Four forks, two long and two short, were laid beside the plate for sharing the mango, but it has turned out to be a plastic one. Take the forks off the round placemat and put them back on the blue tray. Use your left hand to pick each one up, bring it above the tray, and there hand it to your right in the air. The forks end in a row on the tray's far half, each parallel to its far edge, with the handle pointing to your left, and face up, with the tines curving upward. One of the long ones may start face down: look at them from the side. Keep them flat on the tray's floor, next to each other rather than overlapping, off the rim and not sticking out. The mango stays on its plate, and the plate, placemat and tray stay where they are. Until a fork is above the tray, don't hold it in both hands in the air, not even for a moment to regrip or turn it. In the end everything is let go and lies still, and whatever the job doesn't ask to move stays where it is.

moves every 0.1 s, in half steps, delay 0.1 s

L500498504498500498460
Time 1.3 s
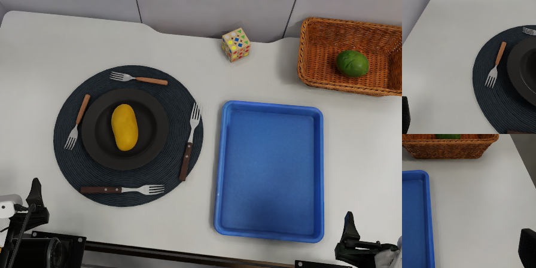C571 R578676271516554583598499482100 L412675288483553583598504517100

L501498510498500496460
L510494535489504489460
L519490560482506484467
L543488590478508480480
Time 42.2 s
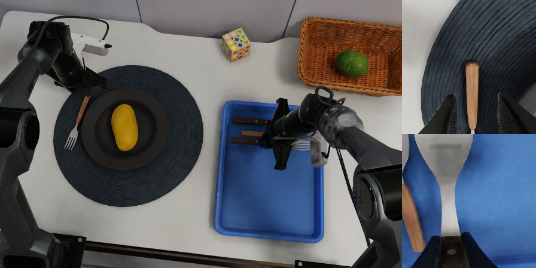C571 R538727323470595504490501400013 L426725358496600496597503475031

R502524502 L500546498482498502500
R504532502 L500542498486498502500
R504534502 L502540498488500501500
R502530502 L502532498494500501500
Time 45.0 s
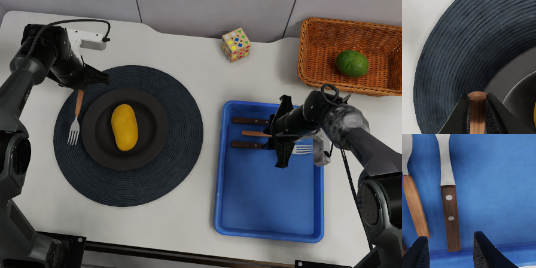C571 R538723324469595505487501401033 L432712355498600509599503490012

R482386532514506500500 L645446435500406466490
R478342533518512502500 L654466456496412466490
R479316527520516502500 L656484478492420469490
R485344512516518502500 L667506499489432473490
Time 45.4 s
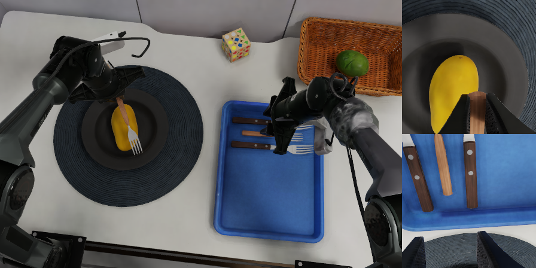C571 R536705330468594514480508402036 L456706346509599511592487538012

R492382501514520502500 L679518515489440477490
R501490492508520503500 L688530510487444477490
R507574489506520503500 L693538498487444477490
R518624482506518499500 L694544475485446478490
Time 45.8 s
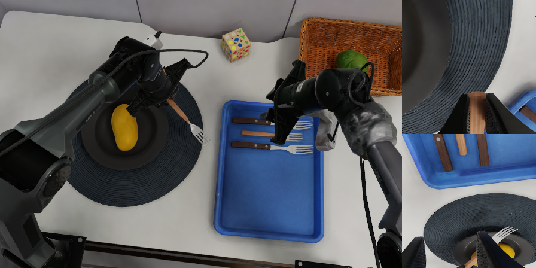C571 R534691330469592524468514406036 L484710346516598509573482566012

R524632477506518497500 L695546461484446480490
R516588486506510497500 L672542452482452482490
R512546497506506499500 L645538449484458484490
R505514505 L594522463488472487490
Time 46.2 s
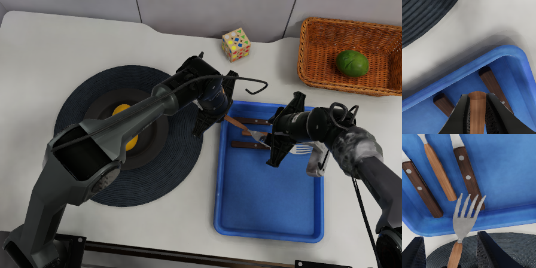C571 R538710325472592527460515410036 L514720338522597506550484585012

R503502506 L556508481495482491490
R500500504 L526496499499490494490
L515492506502496496490
L511492509
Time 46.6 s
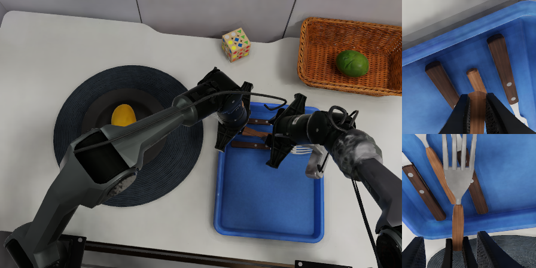C571 R538711325472591529459516410036 L522723333524597504541486590012

L509492509
L507492507
L507492507
L505494505
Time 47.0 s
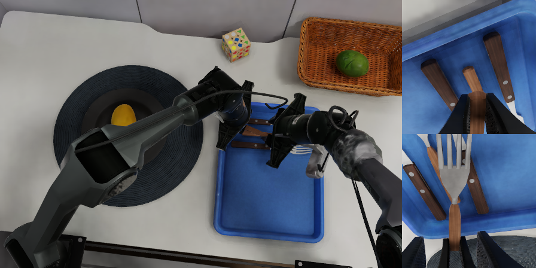C571 R538711325472591530459517410036 L523723334525597505541485590012

L502496504
hold
hold
hold
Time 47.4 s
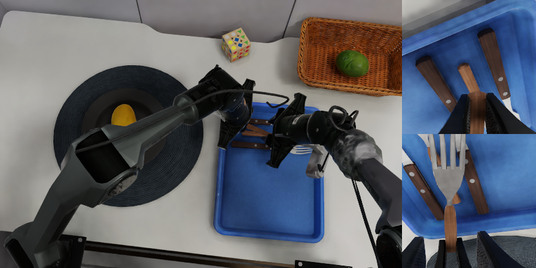C571 R538711326472591530459517410036 L524722335526596505541484590012

R496508504
R493514507
R487530512502502500500
R482540514
R481540512
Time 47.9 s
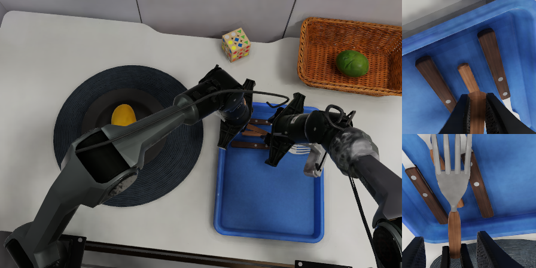C571 R537715328473591531458518411036 L524722335526596505541484590012

R483536508
R486526504
R488520501
R492512499
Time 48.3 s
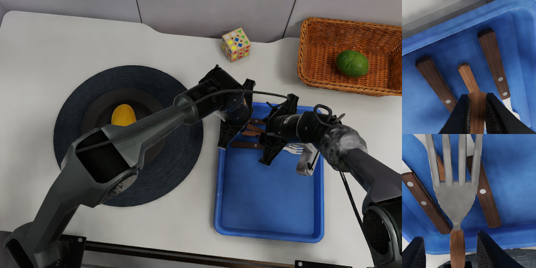C571 R536720329473591531457518411036 L524722335526596505541484590012

R494508497
R496504496
R495502495
R495502495
